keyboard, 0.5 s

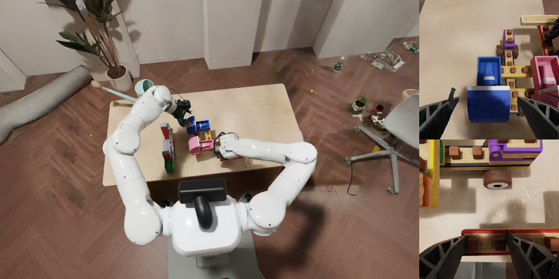R 67 1215 529, -4 97 24, 99 0 15, 45. L -126 1081 691, 49 87 8, 16 0 -99, 75. Camera 1304, -2 89 46, 100 2 0

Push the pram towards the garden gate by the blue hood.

R> d12 r57 w87 q1 x45
